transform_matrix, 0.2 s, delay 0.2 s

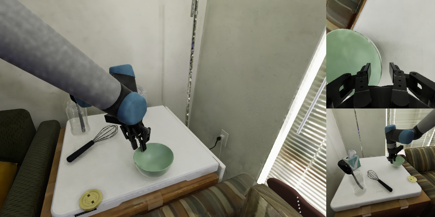R 690 -21 84, 0 -23 -97, -1 97 -23, 35. Camera 323 -347 492, 76 47 -45, 54 -84 5
matrix: -1.000 -0.005 -0.002 0.690 -0.005 0.973 -0.230 -0.021 0.004 -0.230 -0.973 0.084; gripper: 0.035

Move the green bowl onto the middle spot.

matrix: -1.000 0.003 -0.004 0.688 0.004 0.973 -0.230 -0.023 0.003 -0.230 -0.973 0.071; gripper: 0.011
